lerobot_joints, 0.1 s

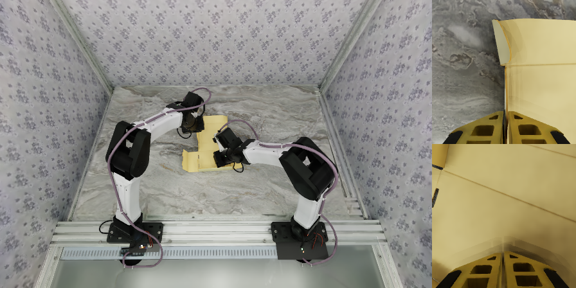R joints 42 107 58 -12 -6 20, 300 -8 15, 29 41 -87, 44 -86 -26, 0. L joints -28 120 89 -35 -1 -30, 442 90 49, 37 -16 -91, 4 -98 18, 1. Camera -113 -3 855, 50 1 -86, 0 -100 -1
{"right_j1.pos": 42.4, "right_j2.pos": 106.5, "right_j3.pos": 58.1, "right_j4.pos": -11.9, "right_j5.pos": -6.2, "right_j6.pos": 20.1, "right_grip.pos": 0, "left_j1.pos": -27.9, "left_j2.pos": 119.9, "left_j3.pos": 88.6, "left_j4.pos": -34.6, "left_j5.pos": -1.4, "left_j6.pos": -30.0, "left_grip.pos": 2}

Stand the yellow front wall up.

{"right_j1.pos": 42.8, "right_j2.pos": 109.1, "right_j3.pos": 56.8, "right_j4.pos": -12.4, "right_j5.pos": -5.4, "right_j6.pos": 20.4, "right_grip.pos": 0, "left_j1.pos": -30.0, "left_j2.pos": 110.4, "left_j3.pos": 81.5, "left_j4.pos": -31.5, "left_j5.pos": -4.3, "left_j6.pos": -30.9, "left_grip.pos": 0}
